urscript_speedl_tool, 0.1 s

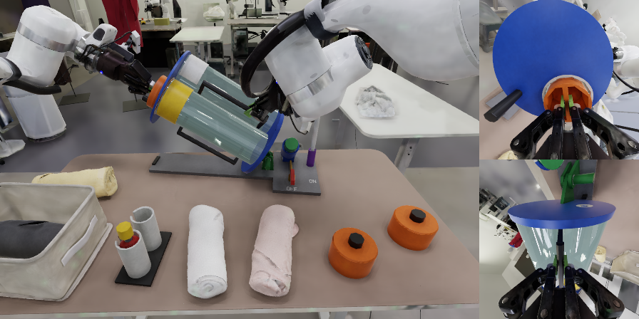R 26 319 711, -59 59 56, -36 43 -83, 15. L -236 268 737, 84 53 -11, 40 -74 -54, 11. Camera 568, -1 57 82, 100 2 0

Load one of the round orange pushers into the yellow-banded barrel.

speedl(in_tool([0.000, 0.000, 0.000, 0.00, 0.00, 0.00]), a=5) # right
rq_move(254) # right
speedl(in_tool([0.000, -0.002, 0.022, 0.00, 0.00, 0.00]), a=5) # left
rq_move(255) # left
